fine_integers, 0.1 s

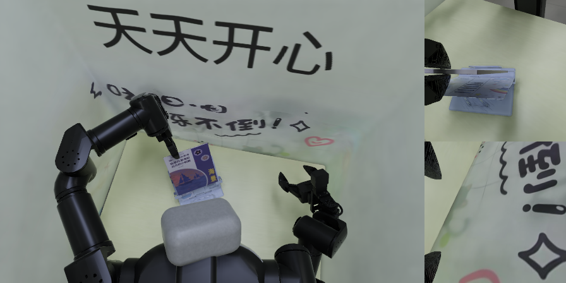R 384 -328 248, 78 24 -57, 29 -96 -1, 92. L 429 123 260, -42 -30 -86, 81 30 -50, 6. Camera 50 -43 1286, 40 2 -92, 1 -100 -2
38351,-32811,24757,-26337,-3768,-13745,9240,42934,12307,26002,-15859,-23789,7467,603

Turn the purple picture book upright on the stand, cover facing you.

38351,-32811,24757,-26337,-3768,-13745,9240,42131,11872,23608,-15892,-23807,7489,0
